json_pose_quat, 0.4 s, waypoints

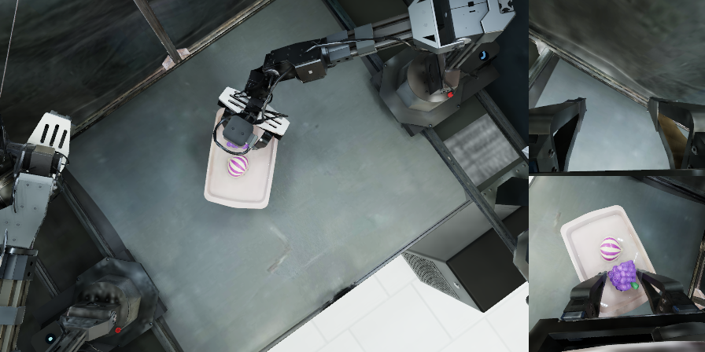R 133 -15 137, -21 53 -82, 90 43 4, 55. L 333 292 234, 59 -2 -81, 43 -84 33, 60. Camera -18 26 1007, 6 -4 -100, -57 -82 0
{"right": {"position": [0.133, -0.015, 0.137], "rotation": [0.240, -0.506, -0.810, -0.176], "gripper": 0.055}, "left": {"position": [0.333, 0.292, 0.234], "rotation": [0.097, 0.912, 0.265, 0.296], "gripper": 0.060}}

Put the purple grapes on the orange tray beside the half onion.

{"right": {"position": [0.140, -0.023, 0.119], "rotation": [0.235, -0.520, -0.806, -0.155], "gripper": 0.061}, "left": {"position": [0.335, 0.288, 0.235], "rotation": [0.099, 0.913, 0.261, 0.297]}}
